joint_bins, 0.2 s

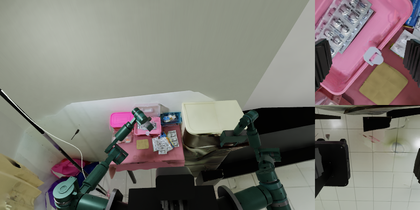R joints -64 49 101 -119 56 142 34, 377 -444 143, 2 0 -100, 1 -100 0, 80. L joints 20 97 -56 -58 -29 102 -2, 554 115 141, 24 -19 -95, -76 -65 -7, 65. Camera -126 46 1221, 63 -1 -77, -4 -100 -2

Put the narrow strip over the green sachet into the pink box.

128 128 128 128 128 128 128 255 133 129 136 125 128 125 94 204
